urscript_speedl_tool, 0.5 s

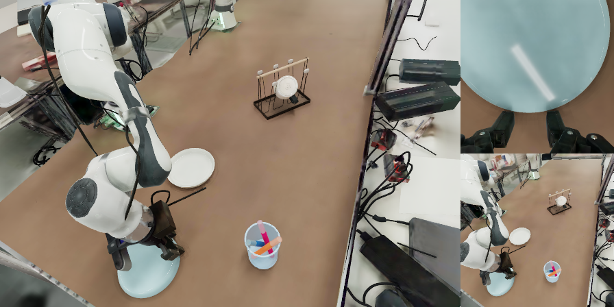R -242 715 291, 19 97 15, -53 -2 85, 40. Camera 738, -8 75 66, 99 11 0

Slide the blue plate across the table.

speedl(in_tool([0.120, 0.005, -0.034, -0.02, -0.06, -0.07]), a=5)
rq_move(95)
